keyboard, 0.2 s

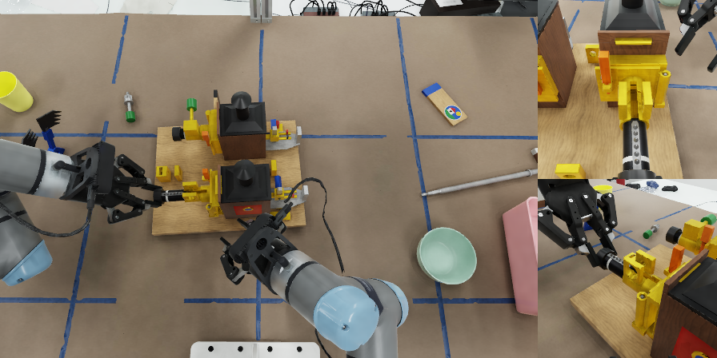R -63 678 137, -57 65 51, 66 -1 75, 46. L -231 688 215, 65 76 4, 6 0 -100, 32. Camera 796, 1 94 35, 100 -1 0

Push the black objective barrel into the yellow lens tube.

L> d1 r1 x32
